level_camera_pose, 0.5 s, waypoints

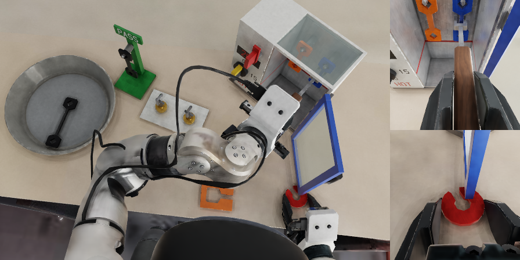R 206 673 103, -7 44 90, 100 -1 8, 44. L 157 529 234, 62 43 66, 73 1 -69, 18. Camera 681, 0 94 35, 100 0 0
R551668276493544590600499508044 L539632309562543566573501431018

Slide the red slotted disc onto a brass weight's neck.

R552667272493545589600499508000 L538632306562543566572500431000
